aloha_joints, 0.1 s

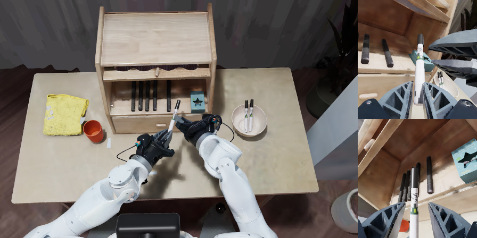R joints -85 -64 80 -128 101 35 -51, 468 -81 260, 77 49 -42, 6 -70 -71, 31. L joints 80 -58 -44 -125 -62 16 35, 431 -44 229, 80 -54 -25, -41 -80 42, 13. Camera -39 -46 1272, 45 -3 -89, -2 -100 2
[1.391, -1.009, -0.771, -2.189, -1.075, 0.281, 0.604, 0.16, -1.480, -1.120, 1.394, -2.241, 1.771, 0.607, -0.890, 0.37]

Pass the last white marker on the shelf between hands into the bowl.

[1.391, -1.008, -0.772, -2.191, -1.076, 0.280, 0.602, 0.00, -1.417, -1.157, 1.328, -2.161, 1.719, 0.598, -0.861, 0.38]
